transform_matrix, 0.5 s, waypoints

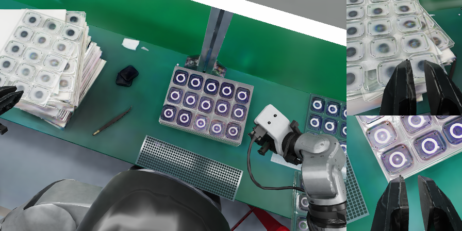R 272 -113 98, 12 55 -83, 96 -29 -5, 13. L 112 370 222, 81 -8 -58, -8 -100 2, 12. Camera 102 20 720, 20 9 -98, 43 -90 0
right matrix: 0.263 0.957 0.124 0.272 0.786 -0.287 0.547 -0.113 0.559 -0.046 -0.828 0.098; gripper: 0.013
left matrix: 0.577 -0.075 0.813 0.112 -0.023 -0.997 -0.076 0.370 0.816 0.025 -0.577 0.222; gripper: 0.012

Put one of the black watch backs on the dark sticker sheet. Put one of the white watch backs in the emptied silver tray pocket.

right matrix: -0.137 0.988 -0.068 0.292 0.895 0.153 0.418 -0.086 0.424 -0.004 -0.906 0.081; gripper: 0.011
left matrix: 0.840 0.099 0.534 0.116 0.086 -0.995 0.049 0.368 0.536 0.005 -0.844 0.214; gripper: 0.011
